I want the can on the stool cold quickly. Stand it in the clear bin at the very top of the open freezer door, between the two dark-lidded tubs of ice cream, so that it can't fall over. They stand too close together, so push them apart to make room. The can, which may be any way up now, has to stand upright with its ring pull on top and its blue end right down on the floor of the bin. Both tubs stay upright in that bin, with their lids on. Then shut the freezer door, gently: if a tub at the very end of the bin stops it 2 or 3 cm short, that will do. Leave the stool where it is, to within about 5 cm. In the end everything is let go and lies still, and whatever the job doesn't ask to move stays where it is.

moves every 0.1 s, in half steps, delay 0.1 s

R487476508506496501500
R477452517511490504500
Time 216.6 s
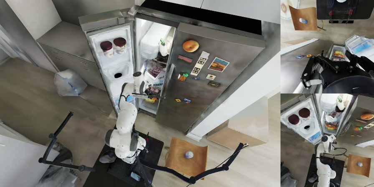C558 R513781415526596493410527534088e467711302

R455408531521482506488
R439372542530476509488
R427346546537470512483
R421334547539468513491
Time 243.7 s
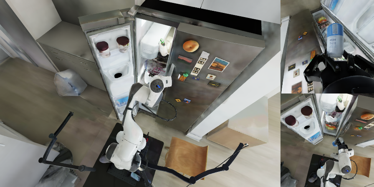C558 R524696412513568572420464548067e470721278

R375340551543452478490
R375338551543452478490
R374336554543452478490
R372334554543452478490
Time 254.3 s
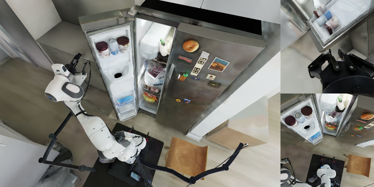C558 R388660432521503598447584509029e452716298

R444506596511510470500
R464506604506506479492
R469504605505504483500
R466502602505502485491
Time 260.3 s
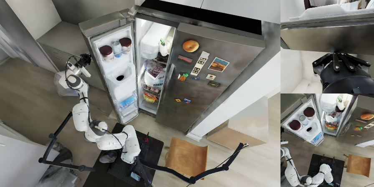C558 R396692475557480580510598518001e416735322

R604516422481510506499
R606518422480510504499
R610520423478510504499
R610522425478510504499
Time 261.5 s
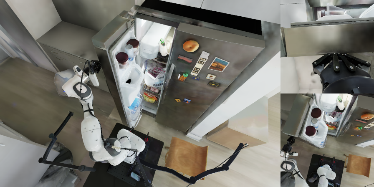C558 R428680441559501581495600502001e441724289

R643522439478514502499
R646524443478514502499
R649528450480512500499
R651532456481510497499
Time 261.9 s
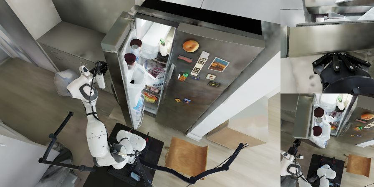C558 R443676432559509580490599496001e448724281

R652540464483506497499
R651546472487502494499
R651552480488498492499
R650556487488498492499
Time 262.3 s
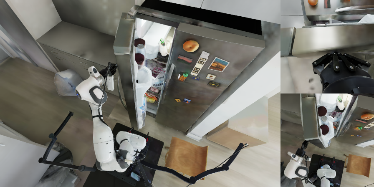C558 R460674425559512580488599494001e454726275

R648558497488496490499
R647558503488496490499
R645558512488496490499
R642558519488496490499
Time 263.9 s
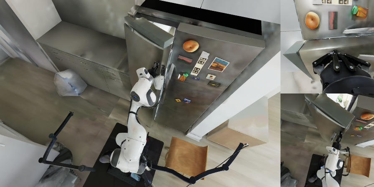C558 R532674429549510587489599495001e477723275

R537556615484490493499
R527556613484488493499
R518554609484488493499
R509554606486488492499
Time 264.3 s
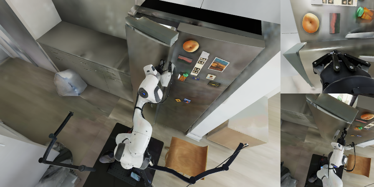C558 R543674435548510587490599494001e482719281

R503554603486488492499
R498554600487488494499
R492554599487488494499
R489554598487488494499
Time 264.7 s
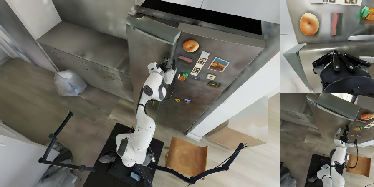C558 R548675440547510588490599493001e486717286

R485554596486488492499
R483554597486488492499
R483554597489488494499
R481554595489488494499
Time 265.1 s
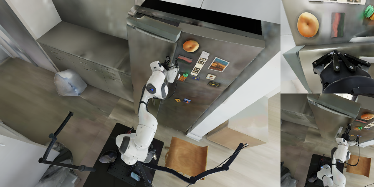C558 R552675443546511588491599493001e488716290

R476554590489488494499
R469554583486488492499
R462554578486490492499
R457552573486490492499
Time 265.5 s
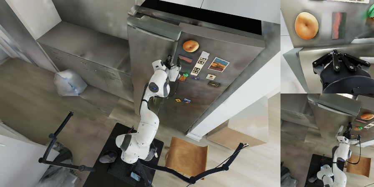C558 R555675446545511589491599493001e490715292

R454552571489490494499
R454552571489490494499
R457550567489490496499
R460546560491490496499
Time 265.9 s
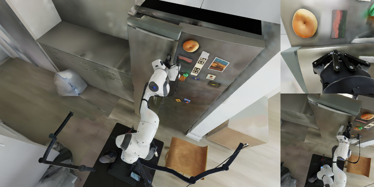C558 R554676448545511589492599492001e490715293

R461542556491492496499
R461542554491492496499
R461542554491492496499
R465540551491492498499
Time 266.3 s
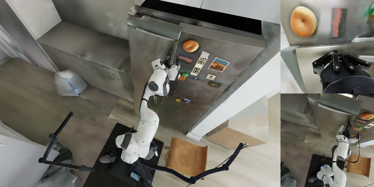C558 R554676448544511589492599491001e491715294

R500500500500500500499
R500500500
hold
R494506503
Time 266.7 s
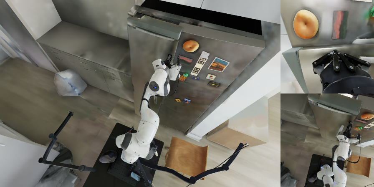C558 R556674447545510589492599493001e491715294

R485512509
R482516511
R482516511
R483516509
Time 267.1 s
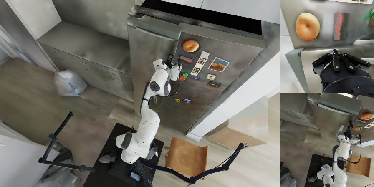C558 R557674447545510588492599493001e491715294

R487514506
R489512506
R491512506
R492510503
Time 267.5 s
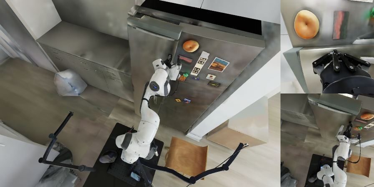C558 R556674447545510589492599492001e491715294

R494508503
R498506500
R500504500
hold
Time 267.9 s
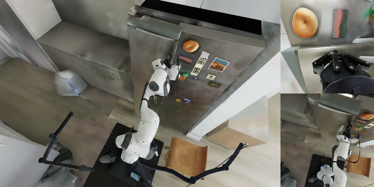C558 R555675448544511589492599492001e491715294

hold
R491502475
R481502453
R464500415
R456494380
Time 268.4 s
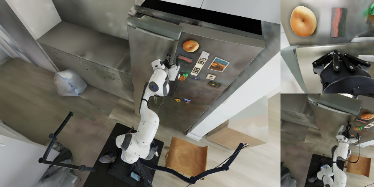C558 R553676447543512589492599491001e491716292

R452492360
R448494353
R456500372
R464502391
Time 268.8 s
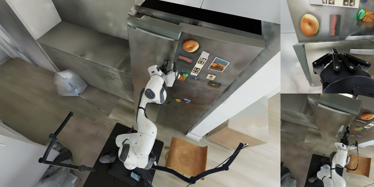C558 R546675432543512589491599491001e488721279

R478504427
R492504455
R501502473501506496499
R507498482501506496499
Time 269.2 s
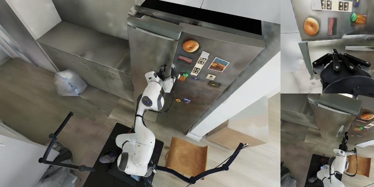C558 R541676423542512590491599491001e487727270

R509494484501506496499
R509490484502506498499
R507488484502506498499
R506490489
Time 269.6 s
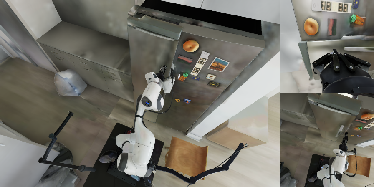C558 R542676422544512589492599491001e486727269

R503494493
hold
hold
hold
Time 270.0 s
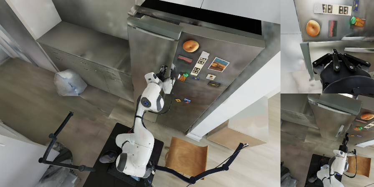C558 R542675420545511589493599492001e485728269

hold
hold
hold
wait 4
R498498502500498500540
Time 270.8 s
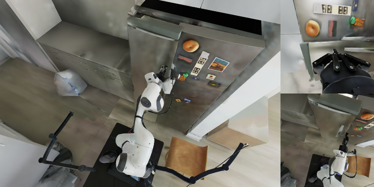C558 R542676420545511588492599491001e485728269

R498498502500498500540
R500498502500498500540
R500498502500500500540
R500498502500500500540
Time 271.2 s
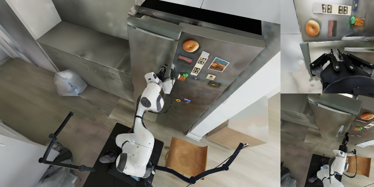C558 R542676420545511589492599491030e485728269

R502498502500500500540
R502498502500500500540
R502498502500500500540
R502498502500500500532
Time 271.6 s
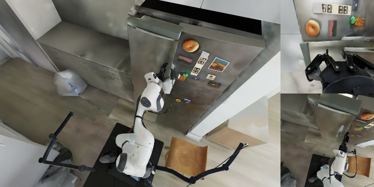C558 R542675420545511589492599491065e485728269

R502500502500500500523
R502500502500500500515
R502500502500500500506
hold
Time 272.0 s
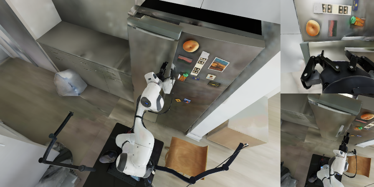C558 R542675420545511589492599491088e485728269

hold
hold
hold
hold
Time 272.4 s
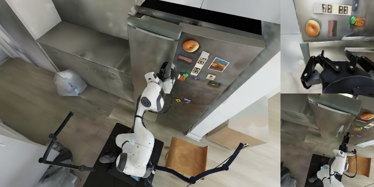C558 R542675421545511589492599491088e485727269

hold
hold
hold
hold
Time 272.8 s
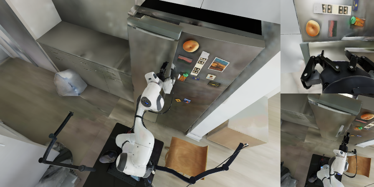C558 R542675421545511588492599491088e485727269

hold
hold
hold
hold
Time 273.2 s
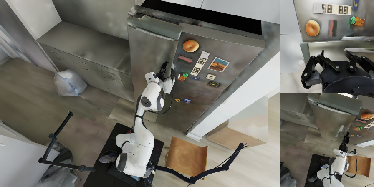C558 R542675421545511589492599491088e485727269

done
